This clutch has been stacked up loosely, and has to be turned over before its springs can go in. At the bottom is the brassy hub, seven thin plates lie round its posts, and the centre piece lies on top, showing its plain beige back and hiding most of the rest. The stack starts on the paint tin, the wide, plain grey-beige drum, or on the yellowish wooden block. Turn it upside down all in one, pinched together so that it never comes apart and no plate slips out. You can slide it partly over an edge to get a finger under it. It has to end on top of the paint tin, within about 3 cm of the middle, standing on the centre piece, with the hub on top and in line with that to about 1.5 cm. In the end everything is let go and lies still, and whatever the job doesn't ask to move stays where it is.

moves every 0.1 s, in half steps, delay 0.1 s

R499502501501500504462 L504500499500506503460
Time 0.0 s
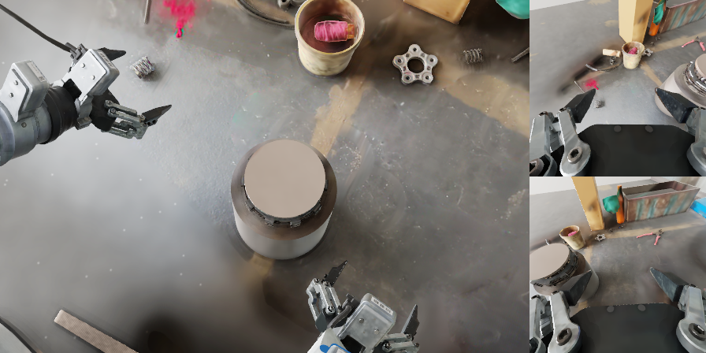C574 R543750292545558568583501444102e471690158 L466749361561560551564500423102e352693265

R496502501504498507462 L509498497501512504460
R494504500507498516471 L518496496504522507460
R493506501509498521490 L526498492503532511477e464488593
R492510500511496526500e527492488 L528496492504536513490e465484611
R492510500512494527500e537490487 L528494492504538513500
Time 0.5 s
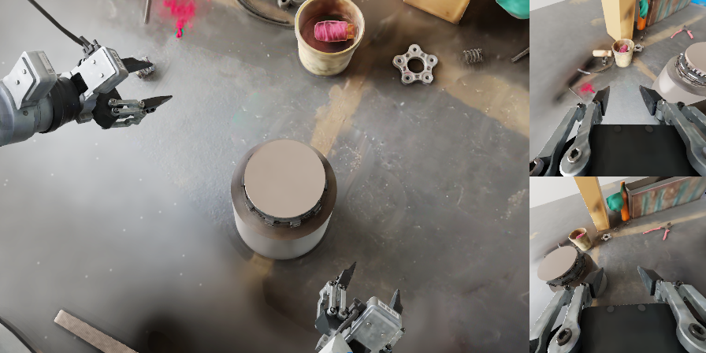C574 R539751293533560573583519447064e473690158 L470749360566564539545507411051e347691280

R494510500511496526500 L530498488504538513500
R493510501512496527500 L530498494504536513500
R492510500512496527500e534492492 L528498492502536514500
R496512498512496527500e543490490 L527496494504536513500
R490512501512494527500 L528496495504536513500e513466606
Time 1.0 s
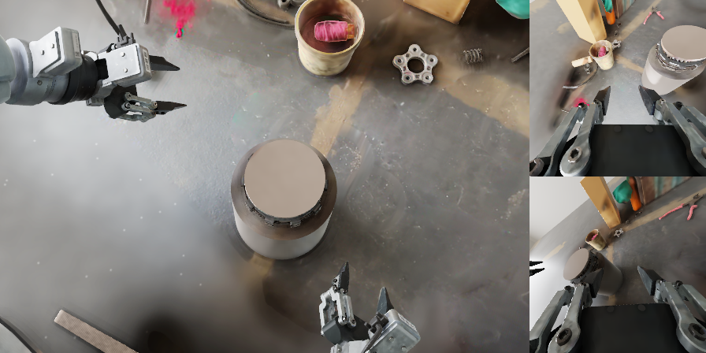C574 R536752294514556582577545455064e480688156 L478748357568572517512512401051e346686306

R489512503511496529500 L527500494505538514500e520466605
R492512500511496529500 L527498496505538514500
R493510501512496527500e548490498 L527498494504536513500
R494514500511496529500e557486496 L527496496504536513500
R489516500511494529500 L528498495504536513500
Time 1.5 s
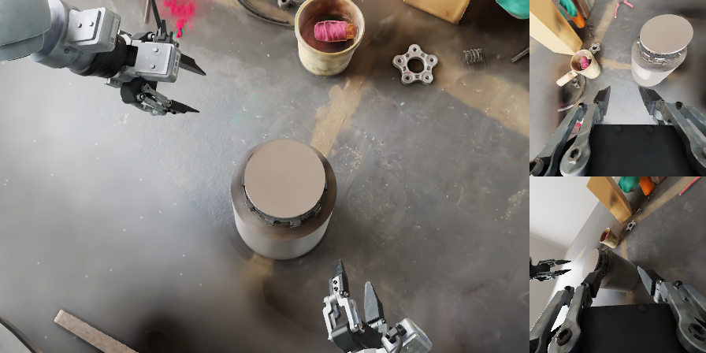C574 R533753295498548588565567464064e488687156 L484747355562579499480514403051e352680326

R487516501511494529500 L528498498504536513500
R489516500511496529500 L527498496504536513500
R492514500511496529500e548494512 L527498499505536514500
R489514500512496530500e556492513 L530496496504538513500
R489518500511494529500 L530496496504538513500
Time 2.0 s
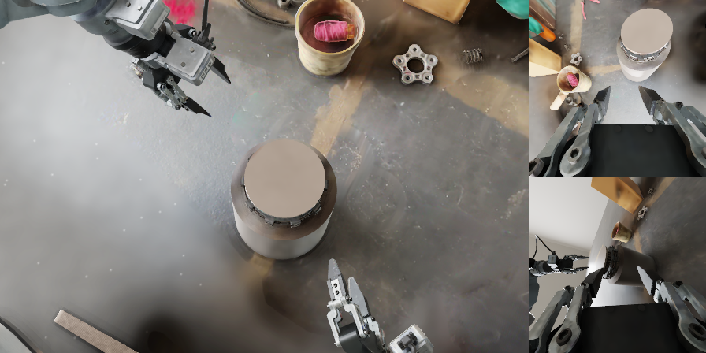C574 R529754296481533593544587478064e498688160 L491746353547586481444512418051e369675342

R487518501511494529500 L528498498504536513500
R490514501511496529500 L528498495504536513500
R490514501511496529500e540504531 L527498496505534514500
R490514501511496529500e546502534 L526498498504534513500
R493518498508496523500 L524498496503530511500e571466531
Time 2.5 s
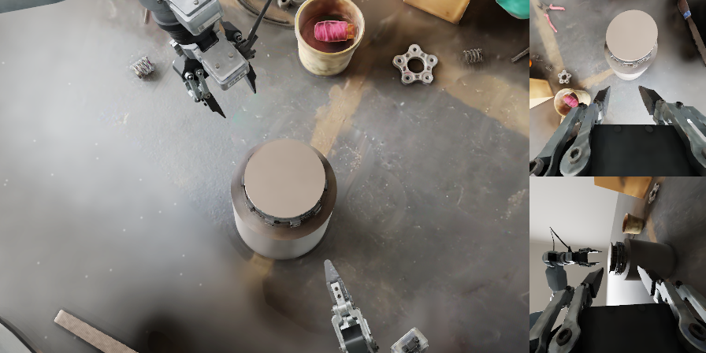C574 R525755297471517594523597490064e505689167 L498746351530591472421507439051e386672350

R493516498505498517500 L517500503503520509500e553462530
R493512501505498514500 L511500503504518507500
R496508501505498514500e532498525 L510500499503518509500
R496508501504498513500e536494523 L513500496503520509500
R494510497503496509500 L511500500503516506500e539464518
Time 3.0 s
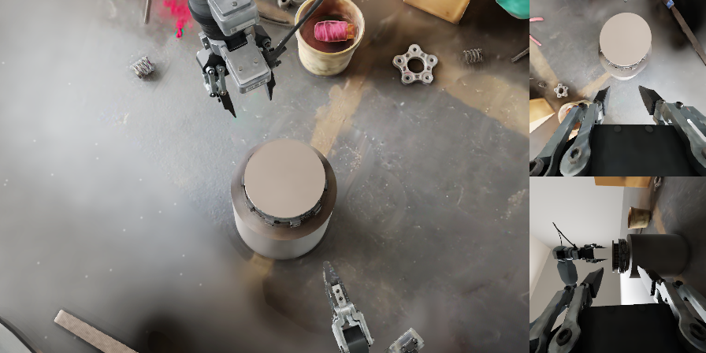C574 R524756297467505594507600497064e511691174 L503745350516594469409502458051e400665356

R494508500503498509500 L510500502501512504500e531460521
R496506501503498509500 L506500506503512506500
R497504500e517496512 L504500502501506504500
R500504500e517494506
R499504499
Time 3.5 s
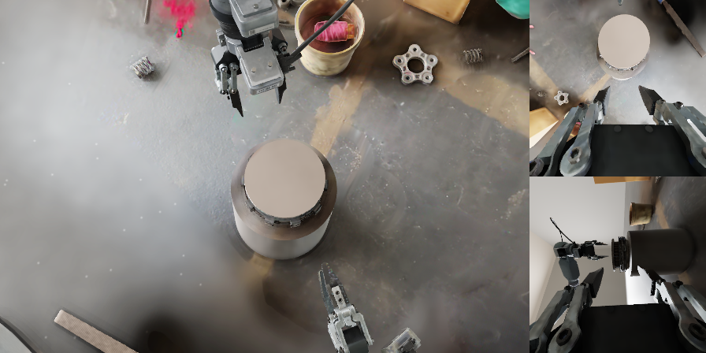C574 R523757297465501594501600499064e514691177 L504745350511594468406499465051e407661358

hold
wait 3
R497500503 L501510499504500502500
R497500506 L502520496507500502500
R494500511 L505540487513502505500
R491500517e517494509 L505560482518502507500e527494499
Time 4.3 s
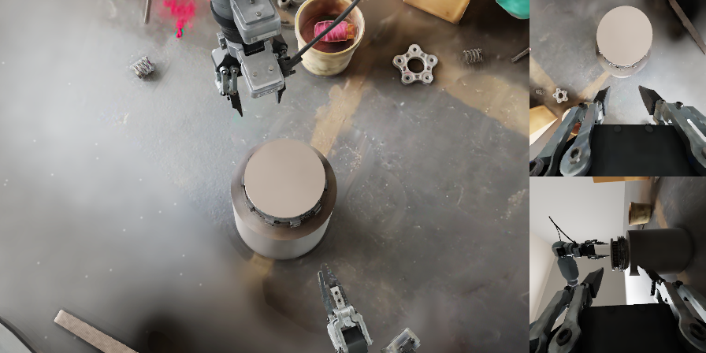C574 R522758298465502594501600499064e515690178 L504749351509596475407499464051e409661357

R490500521e520494509 L506568475518502507500e533494497
R487502518 L502564482521502508500
R488500517 L506546478515500505500
R488500520 L509532466507502504500
R490500521 L512514464
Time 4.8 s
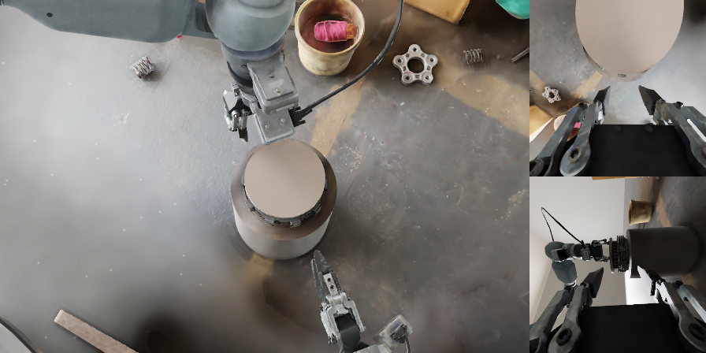C574 R520758302465502594501600499064e517690180 L506762345503599489407499464051e416662355

R491498520e517494512 L512506464
R494498517e522492512 L512502461e516492499
R490502515 L515502455e520492498
R493502515 L519498454
R494500514 L518498452
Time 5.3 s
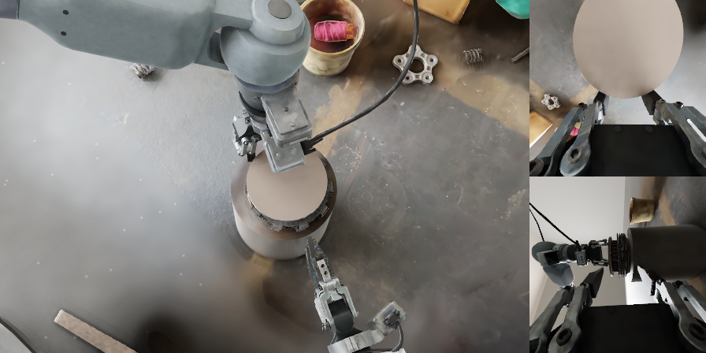C574 R518758307465501594501600499064e519690182 L509763337503599490407499464051e420662354

R497500511 L515500458
R498500507e515492507 L511502465
R498500504e518490507 L508502468
L508502468
R499500501 L508502468e513494499
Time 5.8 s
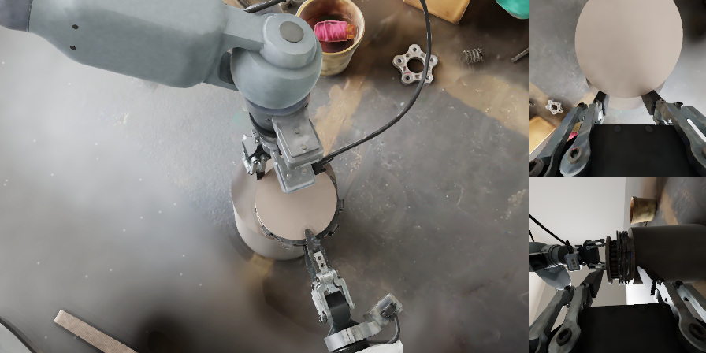C574 R517758309465502594501600499064e520689184 L512763332503599490407499464051e423663353

L506502469e511492500
L505500473
L506500475
Re515492505 L506500478
Re515492505 L505500482
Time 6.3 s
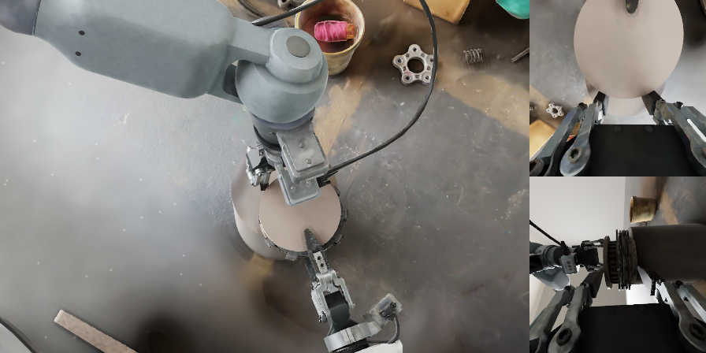C574 R518758309466501594501600499064e521689184 L513763328503599490407499464051e425662352

L502500487
L502500487
L502500487
L502500487
L500500492
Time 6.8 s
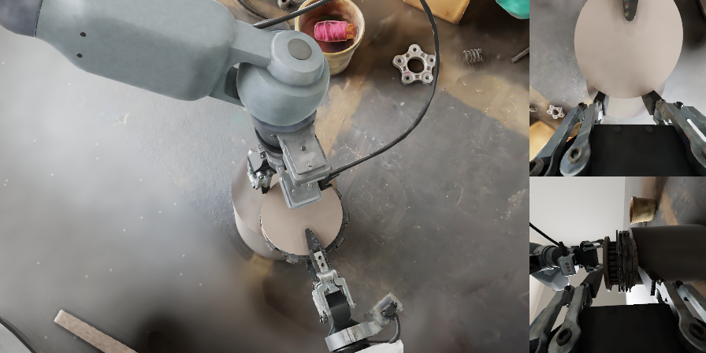C574 R518758309465502594501600499064e522688184 L513763327503599489407499464051e426662352

hold
hold
hold
R500500500500500500460 L494496508
R500500500500500500460 L493490518
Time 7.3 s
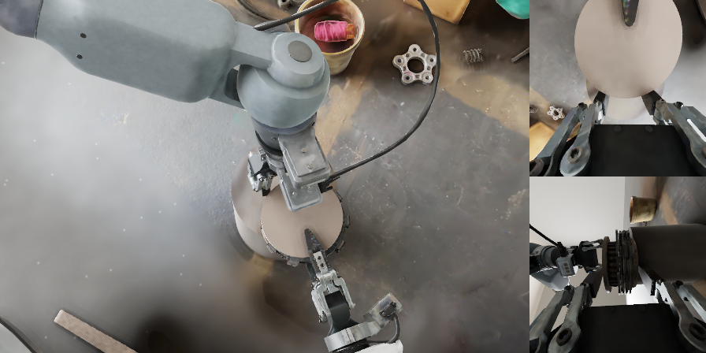C574 R518758308465502594502600498054e522688185 L513763326503599489406499465051e425662353

R501498501500500500460 L488480534
R500498503500500500460 L488472548499498499500
R500498503500500500460 L493468548496498496500
R500496500500500500460 L495470538493498496500
R500486500e517484495 L496472531493498496500
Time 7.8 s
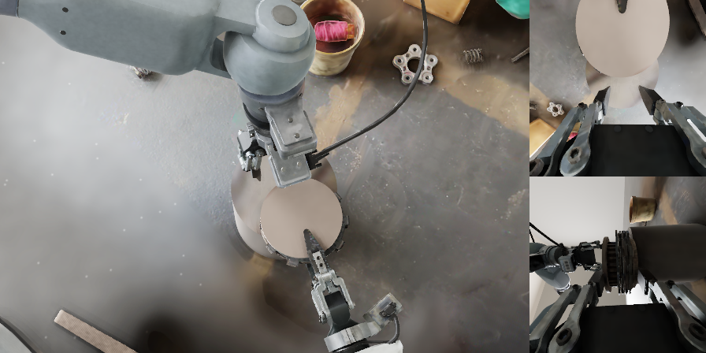C574 R517758309465502594502600498051e524687184 L510758332504599483406498466051e420659356

R500476500500500497490e523478489 L496476531493496496500e480476517
R500466500500494486490 L498478530493498496500e483476517
R501458504502492479490 L496480534496500496500
R503454509501490472490 L494482534494498497500
R501456507499488465490 L495482532493496496500
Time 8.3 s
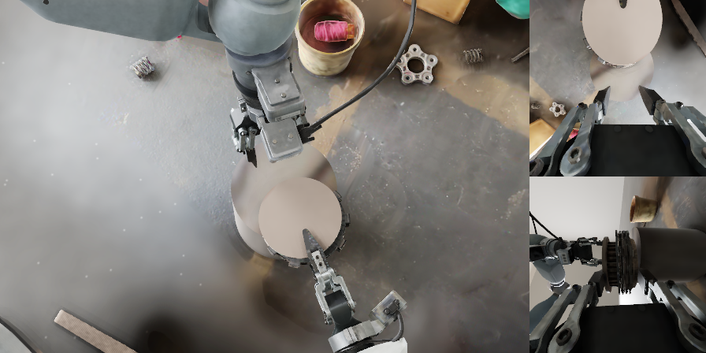C574 R517754308462511592516599495051e529680180 L509753335508597475406499466051e415656359

R503454509501486463490 L496482534493496496500
R503454509502486465490 L495486532492498497500
R500456508504486463490 L494488534492498497500e487482510
R497458506505486465490 L492490535492496497500e486480511
R497460506505488465490 L492490541493496496500
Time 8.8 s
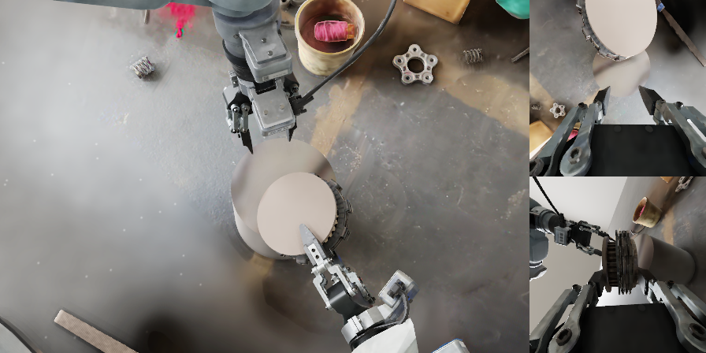C574 R518747308457526586549587498051e536670174 L507750339511593465406499466051e411654360

R498462507505488465490 L492492538493498496500
R498462507505486465490 L492494538492498497500
R498462507505486465490 L492496535490496496500
R498464507507488463490 L491498537490496496500
R496466507509488463490 L489500535492498497500e497490506
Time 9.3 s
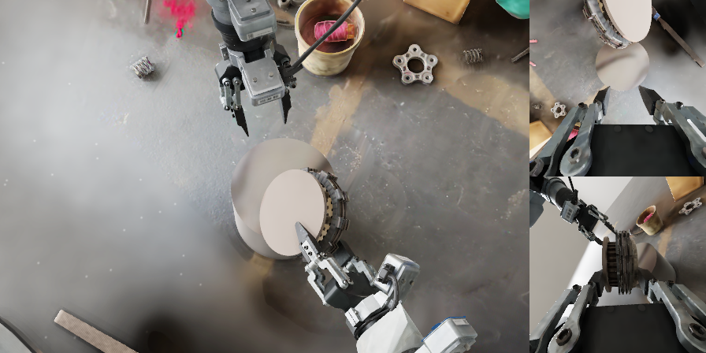C574 R518742308459540582575566506051e540662171 L506748345515589456406500466051e409653361

R496468507511486465490e503484489 L494500528494498500500e501486507
R496470507509486466490 L494502528500496500500
R501472507511488465490 L497500520
R500472506511488465490 L497500514
R498476507511488465490 L500500511
